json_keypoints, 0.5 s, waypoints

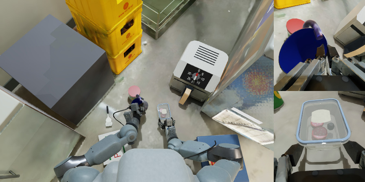R 426 -163 29, 78 12 -62, 15 -99 0, 82. L 466 10 243, 78 -27 -57, 1 -90 44, 6. Camera 74 31 1449, 37 2 -93, 2 -100 -1
{"right": {"points": [332.9, -176.9, 103.2, 418.9, -112.3, 29.4, 434.0, -213.4, 29.4]}, "left": {"points": [373.4, 41.8, 311.3, 466.6, -1.9, 248.4, 466.3, 21.5, 237.0]}}

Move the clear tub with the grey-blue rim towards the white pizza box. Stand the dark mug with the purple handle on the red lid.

{"right": {"points": [303.9, -113.0, 103.1, 388.9, -61.7, 29.2, 402.8, -121.5, 29.1]}, "left": {"points": [446.3, 25.7, 326.0, 535.1, 7.6, 246.7, 534.7, 27.4, 244.3]}}
